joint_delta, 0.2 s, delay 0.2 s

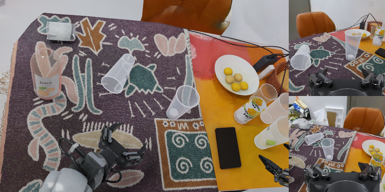R joints 43 -63 -106 139 40 -20 -18, 291 -330 275, 78 22 -59, 27 -96 1, 89. L joints 73 -68 -7 -101 -5 16 21, 406 -16 117, 60 -68 -42, -73 -68 6, 89. Camera 146 192 865, 43 -29 -85, -13 -96 26

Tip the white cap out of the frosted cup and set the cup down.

L317421585717528383585500
